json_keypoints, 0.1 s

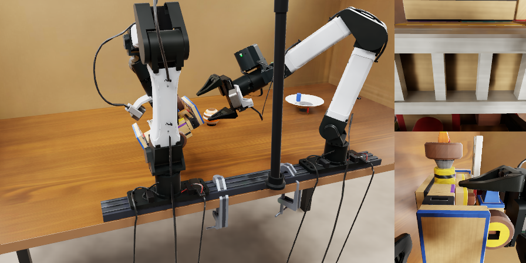R 180 83 176, 0 93 -37, 9 37 92, 83. L 200 183 141, -9 -40 -91, 100 -4 -8, 63. Camera -722 420 517, 87 -30 -40, -33 -95 -1
{"right": {"points": [179.9, -28.1, 221.3, 175.6, 64.0, 128.8, 184.4, 102.4, 224.0]}, "left": {"points": [210.4, 230.9, 250.4, 241.1, 181.0, 137.7, 158.2, 184.4, 144.3]}}

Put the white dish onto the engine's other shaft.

{"right": {"points": [179.5, -37.8, 219.0, 175.9, 52.8, 124.8, 184.0, 92.9, 220.2]}, "left": {"points": [210.3, 231.1, 250.3, 221.0, 181.9, 139.3, 178.4, 183.6, 142.7]}}
